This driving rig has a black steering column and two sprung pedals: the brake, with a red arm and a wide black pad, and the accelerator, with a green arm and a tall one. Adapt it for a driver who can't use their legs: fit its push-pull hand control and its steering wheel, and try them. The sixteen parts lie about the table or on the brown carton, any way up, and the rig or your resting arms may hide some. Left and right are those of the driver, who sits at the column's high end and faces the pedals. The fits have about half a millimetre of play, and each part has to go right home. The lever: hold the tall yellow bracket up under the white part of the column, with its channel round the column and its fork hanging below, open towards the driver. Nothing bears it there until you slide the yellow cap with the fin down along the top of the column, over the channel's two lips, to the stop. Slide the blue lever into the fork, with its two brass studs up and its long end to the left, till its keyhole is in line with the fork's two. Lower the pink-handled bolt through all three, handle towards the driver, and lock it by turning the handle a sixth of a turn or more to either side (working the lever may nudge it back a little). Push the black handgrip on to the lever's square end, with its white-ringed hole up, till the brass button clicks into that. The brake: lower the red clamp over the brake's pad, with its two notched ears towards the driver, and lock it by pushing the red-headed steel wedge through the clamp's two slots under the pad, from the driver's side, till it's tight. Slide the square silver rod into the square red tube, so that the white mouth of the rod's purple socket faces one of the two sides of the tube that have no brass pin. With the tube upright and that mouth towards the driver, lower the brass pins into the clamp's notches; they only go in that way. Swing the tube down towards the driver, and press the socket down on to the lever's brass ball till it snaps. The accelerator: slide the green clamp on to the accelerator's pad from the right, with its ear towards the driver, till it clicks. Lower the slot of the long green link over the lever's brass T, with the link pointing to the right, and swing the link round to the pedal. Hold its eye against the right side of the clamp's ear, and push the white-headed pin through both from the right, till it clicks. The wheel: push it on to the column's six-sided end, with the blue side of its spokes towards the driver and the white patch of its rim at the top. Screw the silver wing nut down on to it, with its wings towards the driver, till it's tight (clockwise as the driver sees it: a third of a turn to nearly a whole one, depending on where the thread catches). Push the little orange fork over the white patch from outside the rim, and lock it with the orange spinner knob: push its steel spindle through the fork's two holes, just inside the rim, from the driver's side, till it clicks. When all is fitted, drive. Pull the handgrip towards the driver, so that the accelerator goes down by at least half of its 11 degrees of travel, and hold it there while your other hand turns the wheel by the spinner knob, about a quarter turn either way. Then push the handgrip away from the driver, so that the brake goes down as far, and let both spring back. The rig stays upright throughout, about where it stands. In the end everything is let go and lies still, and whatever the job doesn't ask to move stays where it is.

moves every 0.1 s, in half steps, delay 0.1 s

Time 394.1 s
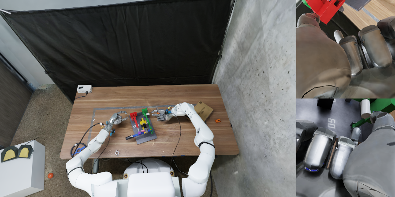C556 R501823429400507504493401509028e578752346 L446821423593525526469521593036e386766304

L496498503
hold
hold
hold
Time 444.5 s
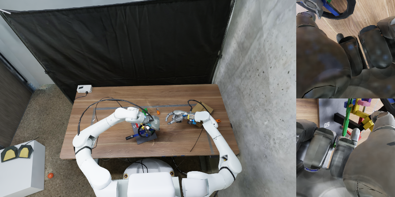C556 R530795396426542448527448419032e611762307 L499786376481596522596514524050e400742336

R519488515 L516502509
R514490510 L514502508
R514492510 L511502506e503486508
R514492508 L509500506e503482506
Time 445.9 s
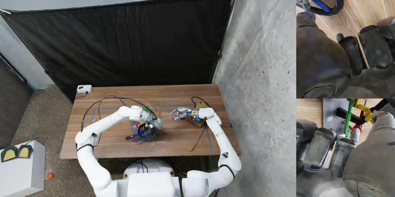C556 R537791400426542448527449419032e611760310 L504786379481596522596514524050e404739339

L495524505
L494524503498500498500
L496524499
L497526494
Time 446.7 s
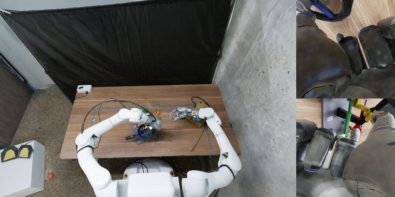C556 R537791400426543448527449419032e611760310 L503794379481596522596513525050e403743337

L493518485
L490516488
L490512490
L490510492
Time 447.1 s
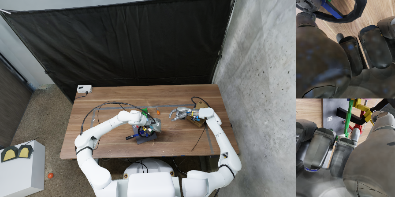C556 R537791400426543448527449419032e611760310 L502797376481596522596513524050e401745336

L488506492
L486506492
L491504494
L495504497
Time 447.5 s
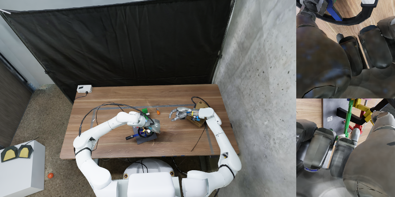C556 R537791400426543448527449419032e611760310 L500798375482596522596513525050e399745334

L495502497
L496502499
L498502498
L498502498
L498502498
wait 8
L506502501
L514502501
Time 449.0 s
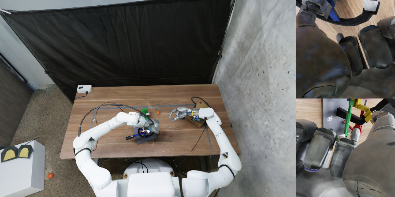C556 R537791400426543448527449419032e611760310 L500798375482596522596513524050e399745334

L516490499
L514476497
L513462496
L515454495
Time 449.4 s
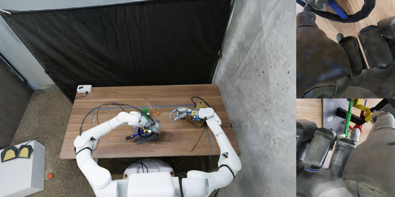C556 R537791400426543448527449419032e611760310 L501797374480596521596514524050e400745335

L512464500
L509480502
L507490503
L506492501
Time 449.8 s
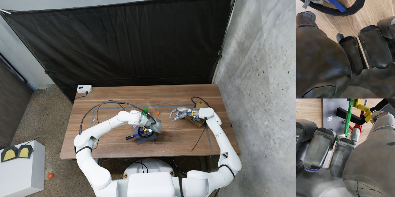C556 R537791400426543448527449419032e611760310 L502793374481596521596514524050e401743336

L506492501
L506492501
L506494501
L504496501
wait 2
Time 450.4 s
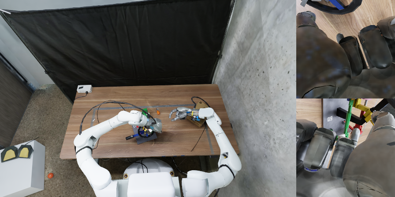C556 R537791400426543448527449419032e611760309 L503792374481596522596513524050e400743336

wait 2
R519508503506504491515 L476498482
R540516505513508483515 L453498464499500496500
R548518505515510481508 L441500458
R547520503515510481500 L439504456498498498500
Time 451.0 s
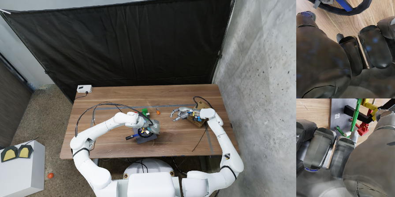C556 R541793401427551454521452415045e613758307 L498791370483596522596512524050e395742331

R547522503514508479500 L438502452
R545522502514508479500 L441502454500500498500
R545522504514508479500 L439502456
R547522502514508479500 L437502455498500498500
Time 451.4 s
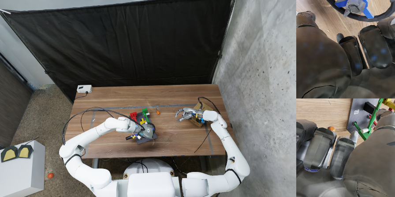C556 R550797403433565465509459409045e617753301 L487791361485597521596510525050e384740320

R547522502513508481500e508496468 L439502456
R547524502512506479500e505506471 L438502459500498498500
R547522503512506479500 L435502457
R546518506515506481500 L435504457
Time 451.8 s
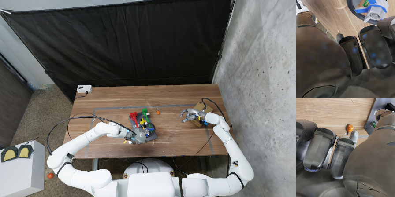C556 R560801404442577475499468405045e619752295 L476790353487597520597508525050e375734306

R549520503514504479500e503506473 L434504461498498500500
R551526501512504477500e499518474 L428504464e483478410
R545522504513504481500 L427506469
R552522507514504477500 L448510481501500504500e501542449
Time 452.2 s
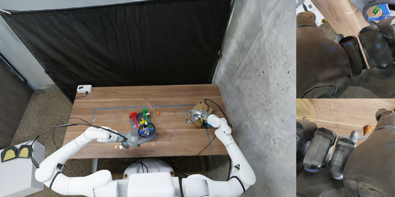C556 R570805405454587485492479403045e620752290 L464789347488597520596507525050e371728291

R560528507515502473500 L456514492501500506500e504556475
R547522503511500480500e495524483 L467512498499500506500e504558491
R543522502509500482500e493532485 L510510521499500504500
R548520507511500482500 L542508541499502504500
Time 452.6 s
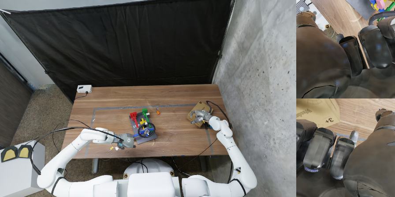C556 R581810407469595494488490401045e620752287 L458791347483596521596511526050e372737289

R552516509512500477500 L556500549501506504500
R558524508510498476500 L536496530e527538560
R563528509509496474500e497512492 L516496511
R556526506508498478500e495520493
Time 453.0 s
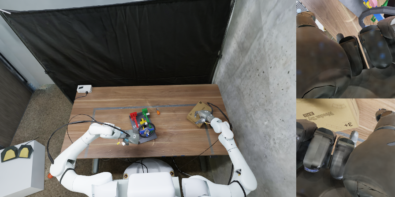C556 R592814409485599502489500401045e620754285 L465791353481596522596513523050e377747301

R552524507509498480500
R561522511510494476500
R558526508506494477500
R558528506502494477500
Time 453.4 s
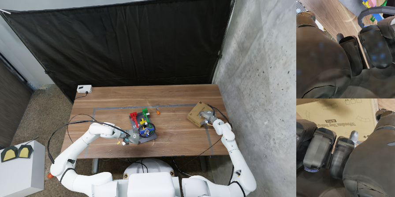C556 R603819411501600508493508401045e620755284 L465791353481596522596513524050e377748302

R563528509504492475500e496510511
R563524511504492477500e494516511
R559524512502492479500
R564524515502490477500
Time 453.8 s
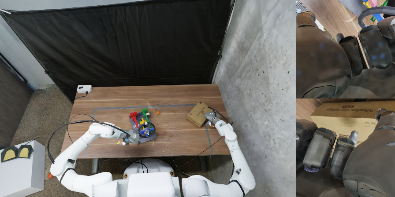C556 R615825412517598510500510401045e619756286 L465792353481596521596513523050e377748302

R565524512500490478500
R565524512498490478500
R568524514498490478500e492508534
R563522513496490480500e490512534
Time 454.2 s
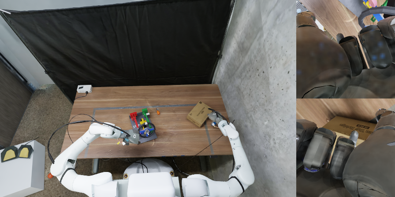C556 R628830414533594512510509401045e619755291 L465792353481596521596513523050e377748302

R539512511498494488500
R531506513498496490500
R530508511498494490500
R530510509499494492500
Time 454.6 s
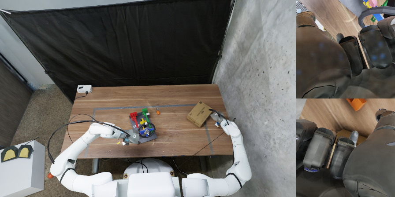C556 R637834416541590511515505401045e617756296 L465792353481596521596513523050e377748302

R524506508499496494500
R520506507499496494500
R515504505
R513504506499498496500
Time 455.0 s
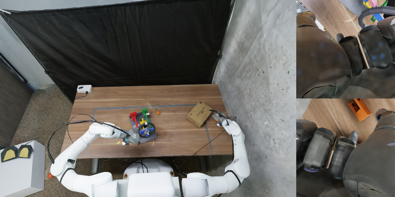C556 R642835417545588511519503402045e616756300 L465792353481596521596513523050e377748302

R513504506499498496500
R511504506499498496500
R511504504499498496500
R507500503
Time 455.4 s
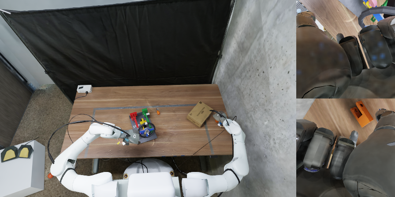C556 R645837417548587511520501402045e616756302 L465792353481596521596513523050e377748302

hold
hold
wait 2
R500512520500502500496
R498524535
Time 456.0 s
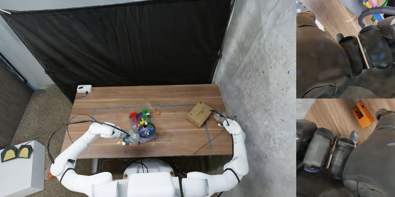C556 R646837418549587511520501402045e615756304 L465792353481596521596513523050e377748302

R491522538500504502500
R495518527
R501518516
R503522508
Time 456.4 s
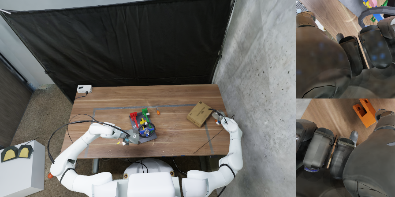C556 R645842423549587510519501402044e611759311 L465792353481596521596513523050e377748302

R501518506
R501512504
R500510502
R502512502
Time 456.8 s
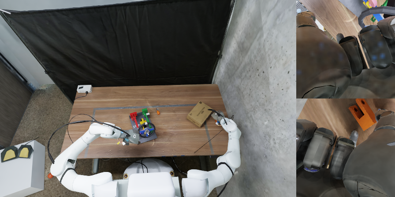C556 R645845424549587510519501402044e609760313 L465792353481596521596513523050e377748302

R502514502
R500512502
R500506502
hold
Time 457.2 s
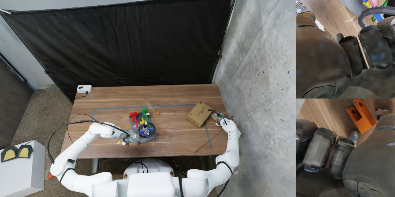C556 R646847424549587510518501402044e608760315 L465792353481596521596513523050e377748302

hold
hold
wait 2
R500502500500500500460
R500502500500500500460
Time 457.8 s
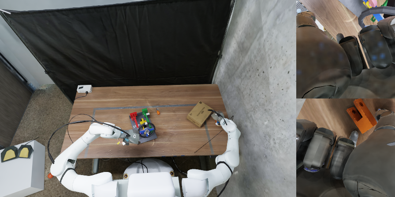C556 R646848424549587510518501402032e608760315 L465792353481596521596513523050e377748302

R500500500500500500484
R500500500500500500484
R500498500500500500484
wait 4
R500468500
R498438500
R467416496510502508490
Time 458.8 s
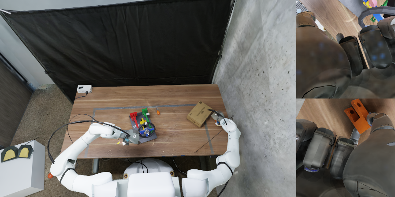C556 R645845424548587509518501402019e609760312 L465792353481596521596513523050e377748302

R435416488517504517490
R414430475520504521490
R409440470520504523490
R405444469519504525490e525484412
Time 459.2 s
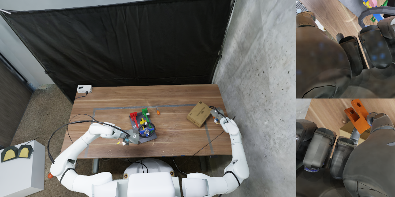C556 R632827423537591520513516402019e616757297 L465792353481596521596513523050e377748302

R405444469517506525490e516494420
R403444471513506528490
R399444472512508532490
R400440476512508534490
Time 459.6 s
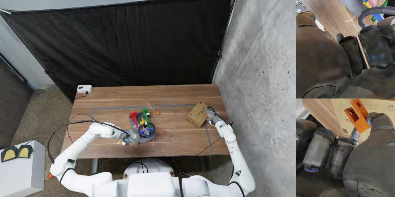C556 R613815418520594529503529404019e619758283 L465792353481596521596513523050e377748302

R398438478510508535490
R413448481508506531490
R426456485505504526490
R435464488502504524490e496510487
